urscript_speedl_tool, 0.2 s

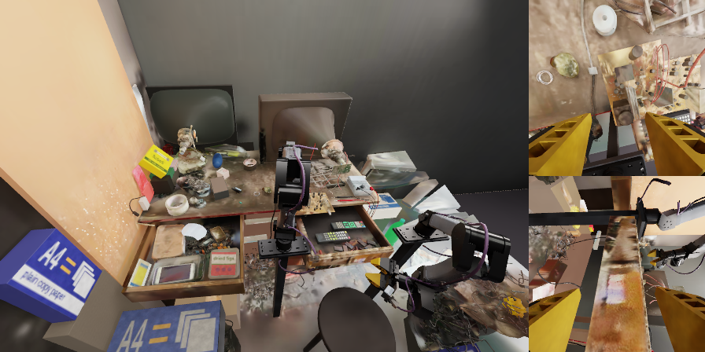R 448 806 393, -88 9 46, -9 -100 4, 93. L 118 616 701, 8 96 26, 99 -5 -10, 63. Camera 729, 0 62 79, 100 0 0

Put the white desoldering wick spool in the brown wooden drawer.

speedl(in_tool([0.000, 0.000, 0.000, 0.00, 0.00, 0.00]), a=5) # right
rq_move(0) # right
speedl(in_tool([0.119, -0.013, 0.042, 0.24, -0.09, -0.70]), a=5) # left
rq_move(83) # left
